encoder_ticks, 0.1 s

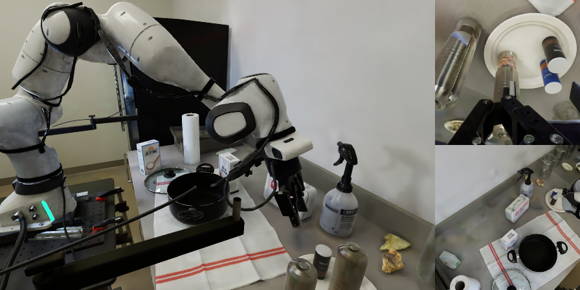R joints -24 37 -16 -93 4 152 17, 611 -490 216, 23 -32 -92, 81 58 0, 62. Camera 258 -797 564, 38 85 -36, 91 -41 0
1780,2472,1862,988,2089,3783,2239,62

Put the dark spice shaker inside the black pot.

1723,2533,1939,1039,2101,3824,2112,62
